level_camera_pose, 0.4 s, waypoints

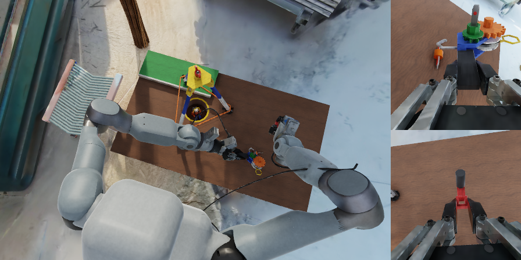R 372 1247 322, 13 86 50, 95 5 -32, 16. L 220 1283 190, 83 52 -19, 6 -41 -91, 24. Camera 1541, 0 97 24, 100 0 0
R593812331513586550595505468016 L555821297583552481506459409024

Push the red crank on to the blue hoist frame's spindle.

R573804307504591542595510470000 L555821298583553481506459409000
